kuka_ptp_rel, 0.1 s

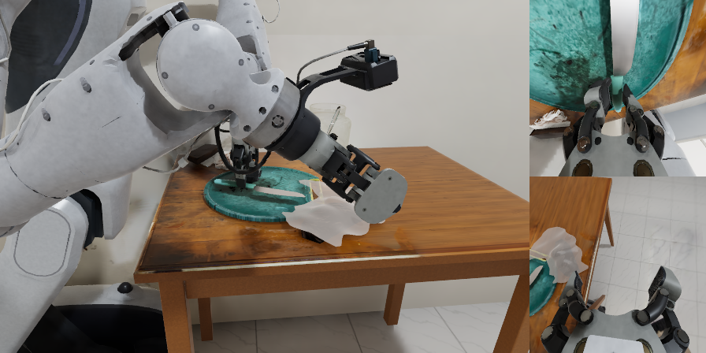R joints -88 -68 111 -123 -57 -11 69, 450 -356 192, 80 12 -59, 15 -99 0, 121. L joints -22 -87 48 -97 -67 29 -21, 313 15 45, -4 -9 -99, -38 -92 10, 17. Camera 282 -727 364, 10 92 -38, 99 -11 0

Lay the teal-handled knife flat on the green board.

L: PTP_REL {A1 0.61, A2 -0.23, A3 0.21, A4 0.45, A5 0.10, A6 -0.07, A7 0.17}
L: GRIP(3.3)
